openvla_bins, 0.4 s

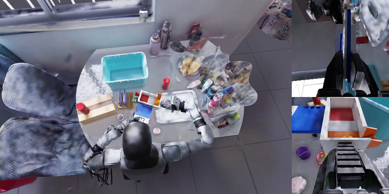R 104 42 949, -90 -10 41, 27 -89 37, 22. L -44 125 909, 82 -49 29, -12 35 93, 8. Camera 1068, -1 -37 -93

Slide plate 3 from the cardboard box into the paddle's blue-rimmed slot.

128 128 128 128 128 128 0 129 123 130 128 128 128 0
